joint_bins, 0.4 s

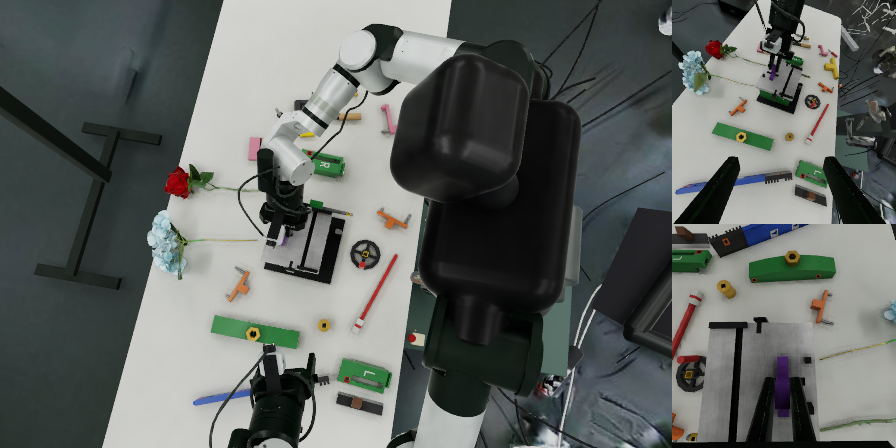R joints -77 -35 77 -74 -89 44 -130, 377 31 146, 0 50 -86, 100 -1 0, 14. L joints -9 54 30 -104 99 101 150, 274 329 321, 10 -66 -75, -94 -30 14, 88. Camera 198 234 1250, 5 -22 -97, -98 -22 0

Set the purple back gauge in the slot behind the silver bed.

128 130 126 134 124 130 122 0 128 128 128 128 128 128 128 255
